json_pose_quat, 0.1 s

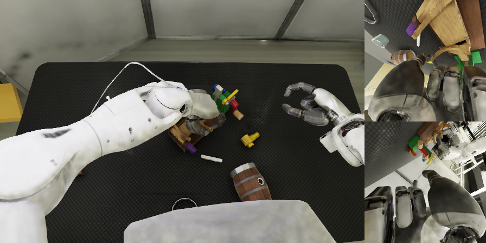R 547 -248 145, 29 82 -49, -95 32 -2, 28, tips -41 -79 199, -37 -111 198, -18 -77 99, 1 -78 93, 19 -85 82. L 481 -34 79, -17 -20 -97, 71 -70 2, 6, tips -40 90 190, -41 103 191, -21 74 101, -1 77 95, 18 83 84. Camera 176 52 786, 42 0 -91, 1 -100 0
{"right": {"position": [0.547, -0.248, 0.145], "rotation": [0.415, -0.506, 0.698, 0.289], "gripper": 0.028, "thumb": [-0.041, -0.079, 0.199], "index": [-0.037, -0.111, 0.198], "middle": [-0.018, -0.077, 0.099], "ring": [0.001, -0.078, 0.093], "little": [0.019, -0.085, 0.082]}, "left": {"position": [0.481, -0.034, 0.079], "rotation": [0.060, 0.914, 0.383, -0.117], "gripper": 0.006, "thumb": [-0.040, 0.090, 0.190], "index": [-0.041, 0.103, 0.191], "middle": [-0.021, 0.074, 0.101], "ring": [-0.001, 0.077, 0.095], "little": [0.018, 0.083, 0.084]}}

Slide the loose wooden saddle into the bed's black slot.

{"right": {"position": [0.546, -0.248, 0.145], "rotation": [0.415, -0.506, 0.699, 0.289], "gripper": 0.030, "thumb": [-0.041, -0.079, 0.198]}, "left": {"position": [0.484, -0.032, 0.079], "rotation": [0.061, 0.914, 0.383, -0.116], "gripper": 0.000}}
